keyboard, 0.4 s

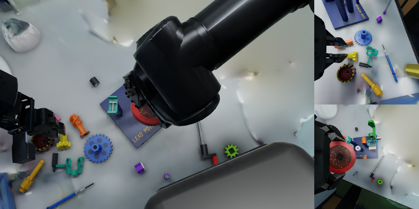R -15 616 150, -4 100 -6, 62 -3 -78, 96. L -317 824 122, 27 95 -15, -95 24 -22, 23. Camera 907, 0 97 25, 100 0 0

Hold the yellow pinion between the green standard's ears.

R> x25 L> a11 f11 s2 k3 q1 j2
